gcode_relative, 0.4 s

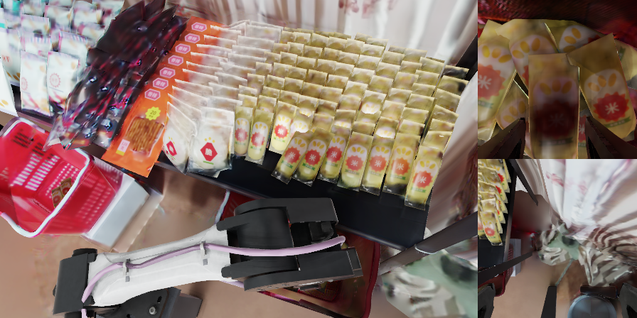R 270 -350 774, 45 1 -89, 1 -100 -1, 90. L 206 -9 188, 33 -4 -94, 6 -100 7, 43. Camera 62 17 1022, 39 27 -88, 30 -94 -15

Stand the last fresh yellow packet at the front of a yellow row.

T2 G91 G1 X4.4 Y-0.3 Z-8.6 A0.0 B0.0 C0.0 S42.7
